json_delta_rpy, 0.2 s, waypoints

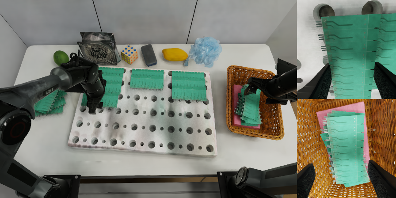R 293 -402 119, 17 13 -98, -35 -92 -18, 79. L 319 182 71, 9 2 -100, 99 -9 8, 60. Camera -17 2 730, 45 -1 -89, -2 -100 0

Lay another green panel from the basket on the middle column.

{"right": {"position": {"x": -1.5, "y": -2.0, "z": -1.1}, "rotation": {"roll": -0.6, "pitch": -0.9, "yaw": 1.6}, "grip": 0.80}, "left": {"position": {"x": 0.9, "y": -1.1, "z": 3.9}, "rotation": {"roll": 0.0, "pitch": -0.7, "yaw": 0.0}, "grip": 0.55}}
